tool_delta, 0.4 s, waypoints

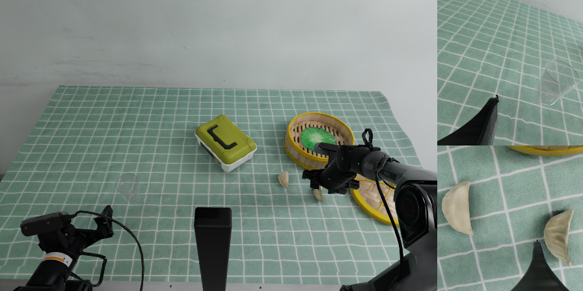R 303 694 437, 1 97 25, 98 5 -20, 43. L -306 609 304, -2 39 92, 97 -22 11, 100. Camera 739, 0 76 65, 100 -1 0

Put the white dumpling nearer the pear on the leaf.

R500500533500501502501 L500500500
